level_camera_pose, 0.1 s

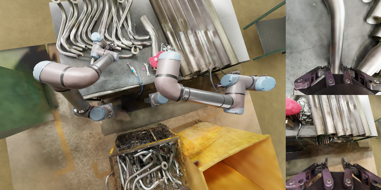R 724 641 146, 22 96 19, 96 -25 14, 52. L -226 974 529, 26 96 3, -3 -2 100, 39. Camera 992, 11 99 8, 99 -11 0
R681660287522596519596475514052 L443744382526596503497498600039

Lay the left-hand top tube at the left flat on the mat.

L443745382526596503497498600000
